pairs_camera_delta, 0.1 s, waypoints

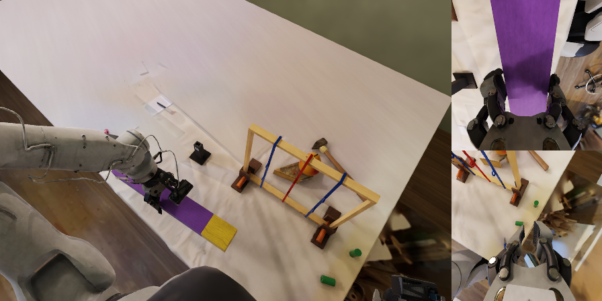R 360 334 565, 13 -24 96, 98 17 -9, 17. L -184 159 798, 29 65 71, -55 72 -43, 83. Camera 868, 0 -50 -86

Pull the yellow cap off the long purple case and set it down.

R: position x=+0 y=+0 z=+0 rotation rx=+0.5 ry=+0.3 rz=+0.4 grip=-1 | L: position x=+36 y=-10 z=-6 rotation rx=+0.5 ry=-1.2 rz=-1.2 grip=-41
